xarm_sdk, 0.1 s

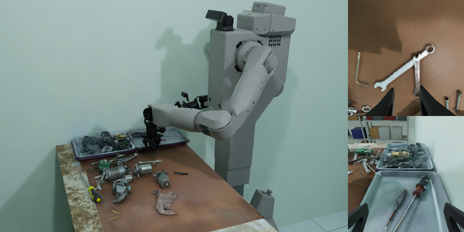R 280 -242 162, 98 2 -21, 2 -100 0, 89. L 504 31 69, 1 0 -100, -64 77 -1, 29. Camera 976 1631 868, -33 -88 -34, -94 35 0
right.set_servo_cartesian([279.7, -241.7, 161.7, 180.0, -77.6, 1.0])
right.set_gripper_position(841)
left.set_servo_cartesian([504.5, 31.3, 68.7, -179.6, 0.1, -140.5])
left.set_gripper_position(273)

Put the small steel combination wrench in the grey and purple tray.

right.set_servo_cartesian([279.7, -241.6, 161.6, 180.1, -77.6, 1.0])
left.set_servo_cartesian([511.8, 50.5, 65.8, -179.4, 0.0, -137.1])
left.set_gripper_position(286)
